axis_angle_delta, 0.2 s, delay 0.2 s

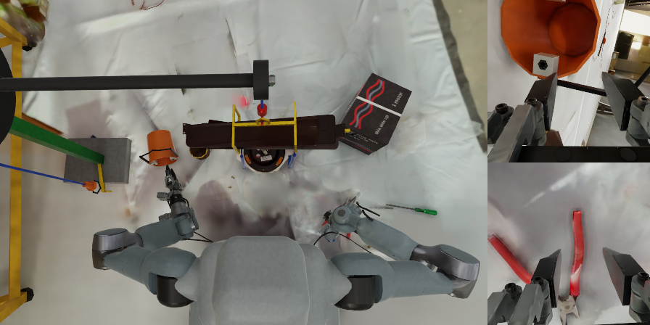R 153 -289 86, 0 0 -100, 66 75 0, 40. L 380 426 128, 89 33 -32, 25 23 94, 40. Camera 127 -7 1591, 19 7 -98, 1 -100 -6

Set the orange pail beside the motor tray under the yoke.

right position: 0.0 0.0 0.0; rotation: -0.42 -0.90 -0.14 0.1; gripper: 4.0
left position: -0.3 0.9 0.5; rotation: 0.77 -0.48 0.41 12.1; gripper: 3.5
